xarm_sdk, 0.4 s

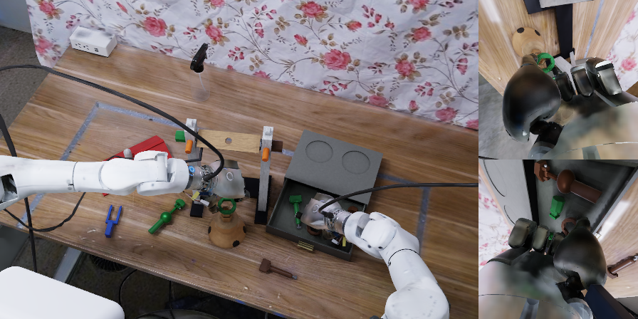R 571 -261 31, 17 -7 -98, -54 -84 -3, 42, tips -1 -146 240, -1 -201 242, 9 -149 145, 31 -152 138, 49 -153 126. L 501 -30 143, 11 14 -98, 77 -64 0, 43, tips -36 146 228, -35 201 226, -17 159 128, 3 162 122, 21 171 111. Camera -113 -283 1311, 53 19 -83, 33 -94 0
right.set_servo_cartesian([570.6, -261.2, 30.7, -178.1, -10.7, -32.8])
right.set_gripper_position(377)
right.move_thumb(-0.9, -145.9, 240.3)
right.move_index(-1.4, -201.5, 242.0)
right.move_middle(9.1, -149.2, 144.9)
right.move_ring(30.7, -151.9, 138.2)
right.move_little(49.4, -153.1, 126.3)
left.set_servo_cartesian([500.6, -30.1, 142.7, 180.0, -10.3, 50.5])
left.set_gripper_position(386)
left.move_thumb(-35.7, 145.6, 227.8)
left.move_index(-35.4, 201.0, 225.8)
left.move_middle(-17.0, 158.7, 128.0)
left.move_ring(3.2, 162.1, 122.1)
left.move_little(20.7, 170.7, 110.7)

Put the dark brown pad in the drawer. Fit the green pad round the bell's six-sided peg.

right.set_servo_cartesian([571.1, -263.0, 23.8, -178.2, -10.7, -32.9])
right.set_gripper_position(259)
right.move_thumb(-1.0, -145.7, 240.3)
right.move_index(-1.3, -201.2, 242.0)
right.move_middle(9.1, -149.3, 144.8)
left.set_servo_cartesian([500.6, -29.8, 141.5, 180.0, -10.3, 50.6])
left.set_gripper_position(271)
left.move_thumb(-35.8, 145.3, 227.8)
left.move_index(-35.3, 200.7, 225.7)
left.move_little(20.6, 170.8, 110.7)
